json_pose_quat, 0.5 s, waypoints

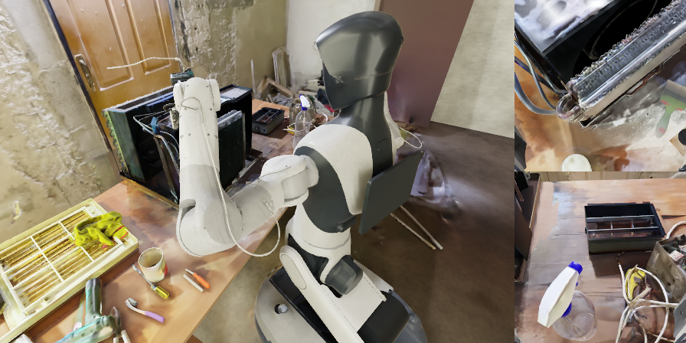R 455 -342 383, 92 28 -28, 30 -95 2, 126. L 357 338 419, 77 -23 -59, -29 -96 0, 126. Camera -408 651 809, 63 -48 -61, -60 -80 0
{"right": {"position": [0.455, -0.342, 0.383], "rotation": [0.081, -0.789, -0.126, -0.596], "gripper": 0.126}, "left": {"position": [0.357, 0.338, 0.419], "rotation": [0.068, 0.882, -0.129, 0.449], "gripper": 0.126}}

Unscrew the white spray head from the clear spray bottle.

{"right": {"position": [0.433, -0.392, 0.307], "rotation": [0.193, -0.767, -0.275, -0.547]}}
